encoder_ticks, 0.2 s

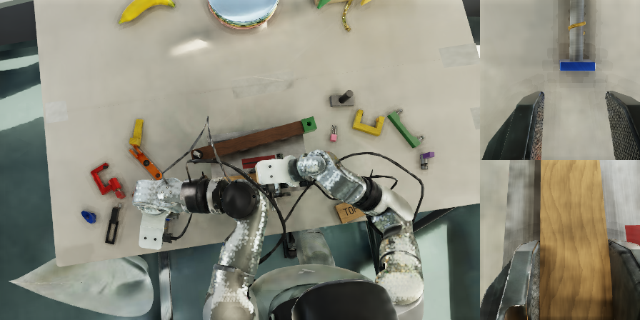R joints -52 -28 39 -15 19 54 52, 244 59 81, -3 77 -64, 100 3 -1, 30. L joints -98 -3 121 -11 3 2 74, 189 282 45, -18 6 -98, 22 97 2, 30. Camera 176 101 833, 16 -2 -99, -10 -99 0
1462,1727,2487,1880,2262,2665,2644,30,931,2018,3427,1921,2086,2067,2894,30

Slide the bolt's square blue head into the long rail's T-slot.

1462,1727,2487,1880,2262,2665,2644,0,867,2078,3415,1698,2081,2337,2905,31
